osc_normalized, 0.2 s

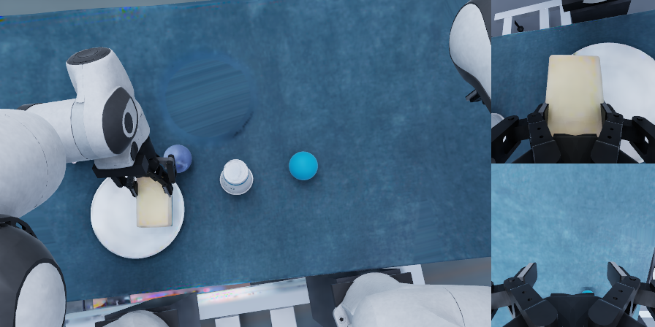R 382 -400 302, 0 0 -100, -100 -1 0, 85. L 306 178 75, -53 -8 -84, 11 98 -16, 56. Camera 125 10 994, 22 -3 -97, -15 -99 0

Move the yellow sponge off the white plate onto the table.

[0.000, 0.000, 0.000, 0.000, 0.000, 0.000, -1.00, 0.001, 0.004, -0.003, 0.000, 0.000, 0.000, 0.64]
